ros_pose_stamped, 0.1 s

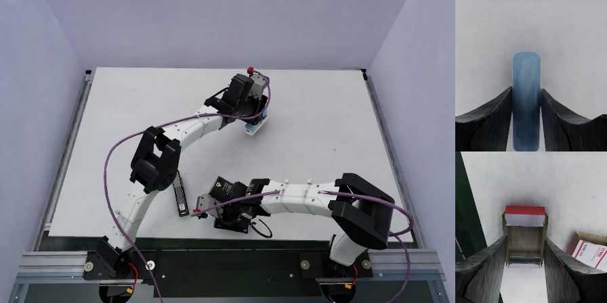R 121 -26 19, 4 32 -95, 99 -11 1, 39. L 484 -106 85, 54 -59 -60, -64 -75 17, 28. Camera -173 3 946, 51 0 -86, 0 -100 0
right_pose: {position: {x: 0.1215, y: -0.0264, z: 0.0195}, orientation: {x: -0.735, y: -0.657, z: -0.126, w: 0.107}}
right_gripper: {position: 0.0390}
left_pose: {position: {x: 0.4844, y: -0.1064, z: 0.0847}, orientation: {x: 0.851, y: -0.270, z: 0.389, w: 0.226}}
left_gripper: {position: 0.0282}

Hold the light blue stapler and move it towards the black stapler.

right_pose: {position: {x: 0.1248, y: -0.0237, z: 0.0138}, orientation: {x: -0.728, y: -0.663, z: -0.131, w: 0.116}}
right_gripper: {position: 0.0381}
left_pose: {position: {x: 0.4804, y: -0.1426, z: 0.1049}, orientation: {x: 0.849, y: -0.150, z: 0.345, w: 0.372}}
left_gripper: {position: 0.0000}
